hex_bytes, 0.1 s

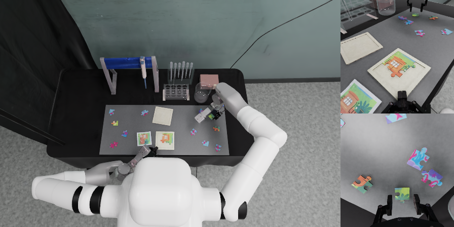R 261 1147 458, 0 100 0, -59 0 80, 40. L -74 1168 256, 64 47 61, 69 0 -72, 0. Camera 1186, 1 93 38, 100 -1 0

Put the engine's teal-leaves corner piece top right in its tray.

7F47FC8128008008006D58047FF803800800800FFF
